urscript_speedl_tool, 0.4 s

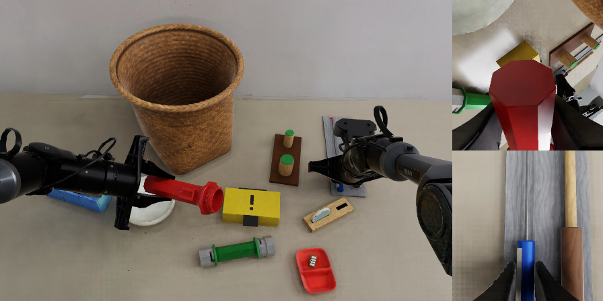R 254 697 488, 3 91 42, 100 1 -9, 14. L -114 596 390, 73 64 26, 21 -56 80, 34. Camera 723, 0 78 63, 100 0 0

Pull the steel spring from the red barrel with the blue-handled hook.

speedl(in_tool([0.000, 0.000, 0.000, 0.00, 0.00, 0.00]), a=5) # right
rq_move(255) # right
speedl(in_tool([0.000, 0.000, 0.000, 0.00, 0.00, 0.00]), a=5) # left
rq_move(255) # left
